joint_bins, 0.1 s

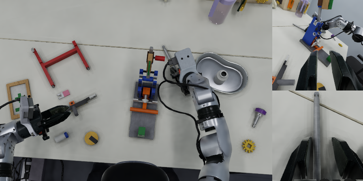R joints -60 -28 27 40 34 47 13, 432 -114 11, 64 30 -70, 42 -91 0, 32. L joints 6 68 8 5 -76 20 -71, 238 200 140, 46 -89 -2, -76 -40 51, 18. Camera 68 2 925, 29 1 -96, 5 -100 0

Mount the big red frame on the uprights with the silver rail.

128 128 128 128 128 128 128 86 128 128 128 128 128 128 128 56
